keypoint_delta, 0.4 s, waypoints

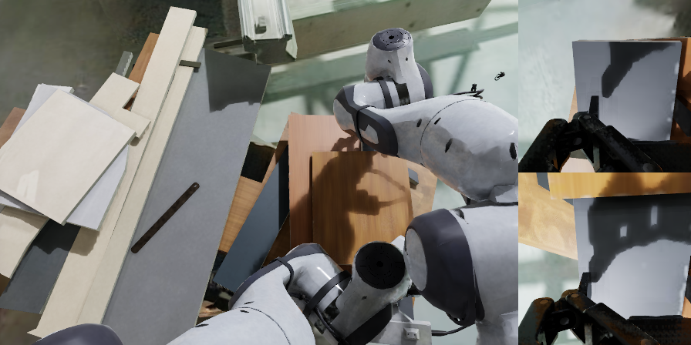R 319 867 498, 20 98 -1, -98 21 7, 85. L 279 859 79, 31 95 -2, -95 31 7, 71. Camera 913, 0 92 40, 100 0 0

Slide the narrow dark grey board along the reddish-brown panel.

R520497498494503501503499500 L521499499496501500504498501
